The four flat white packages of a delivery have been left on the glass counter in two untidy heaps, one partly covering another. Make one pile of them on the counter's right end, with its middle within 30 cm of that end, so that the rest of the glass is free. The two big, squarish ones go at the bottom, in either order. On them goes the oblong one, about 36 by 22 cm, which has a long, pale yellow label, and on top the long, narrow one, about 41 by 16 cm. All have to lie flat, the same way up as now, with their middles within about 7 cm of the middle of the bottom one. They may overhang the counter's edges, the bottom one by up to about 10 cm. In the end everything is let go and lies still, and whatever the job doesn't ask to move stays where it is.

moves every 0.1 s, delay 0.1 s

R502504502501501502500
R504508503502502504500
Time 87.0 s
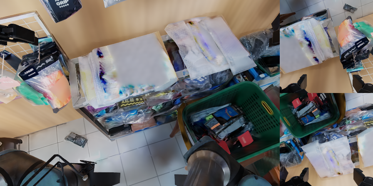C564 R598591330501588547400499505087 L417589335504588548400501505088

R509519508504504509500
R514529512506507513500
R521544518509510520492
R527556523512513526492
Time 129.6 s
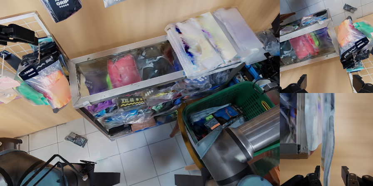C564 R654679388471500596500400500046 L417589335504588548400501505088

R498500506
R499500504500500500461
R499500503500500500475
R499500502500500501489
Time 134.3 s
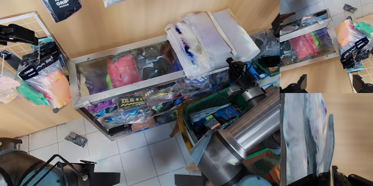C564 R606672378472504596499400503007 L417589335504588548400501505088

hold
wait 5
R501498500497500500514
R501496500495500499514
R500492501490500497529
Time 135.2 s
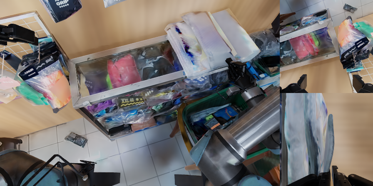C564 R606672378472506596499400506008 L417589335504588548400501505088

R500488502485500496529
R500489500481500494533
R500490498477500493521
R501495490479500494515
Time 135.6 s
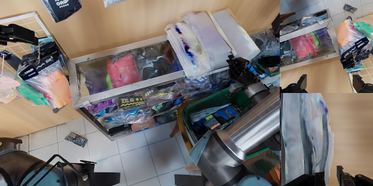C564 R606669379473518595495402517036 L417589335504588548400501505088

R502498483481499494506
R504500473487499496500
R508501466492499498500
R512495463495500498500
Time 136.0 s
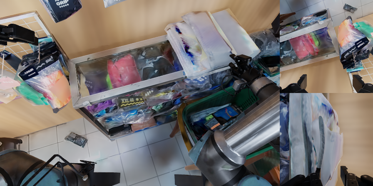C564 R607669374473533591491406532042 L417589335504588548400501505088

R516490462496500499500
R523474468493500498516
R529460473490500497516
R533448478487500496528
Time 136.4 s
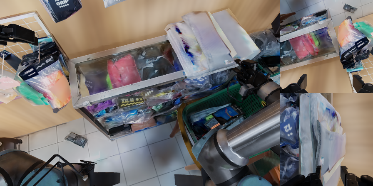C564 R611665366474538589490407536042 L417589335504588548400501505088

R535442481485500496528
R533443485486500496529
R529447487487500496519
R522457490490500497517
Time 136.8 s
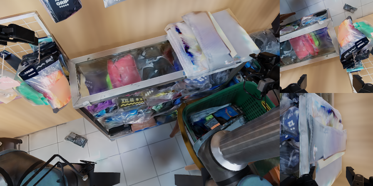C564 R620653362475549584487413547070 L417589335504588548400501505088

R517467492493500497509
R511478495495500498507
R507487497
R504492498
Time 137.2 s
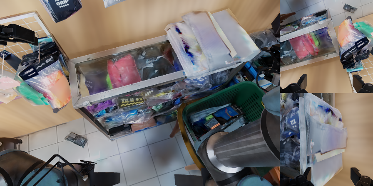C564 R624645361476554580485416552080 L417589335504588548400501505088

R503496499
R502497499
R502498500
R502498500
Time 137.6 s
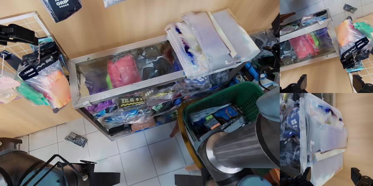C564 R624645360476555580485416553080 L417589335504588548400501505088

R501499500
hold
hold
hold
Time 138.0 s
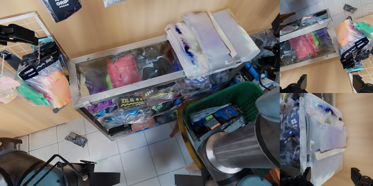C564 R624644360476555580485416553080 L417589335504588548400501505088

hold
hold
hold
hold
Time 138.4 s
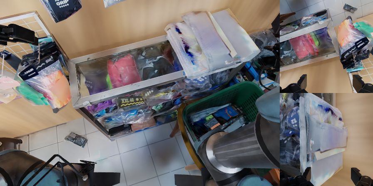C564 R624644360477555580485416553080 L417589335504588548400501505088

hold
hold
hold
hold
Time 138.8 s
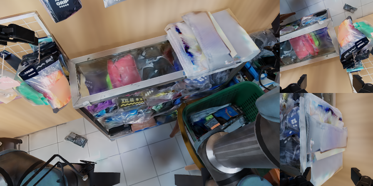C564 R624644360477555580485416553080 L417589335504588548400501505088

hold
hold
hold
hold
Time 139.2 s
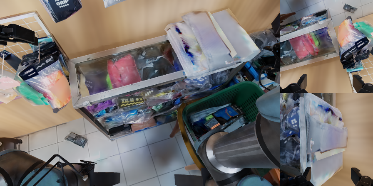C564 R624644360477555580485416553080 L417589335504588548400501505088

done
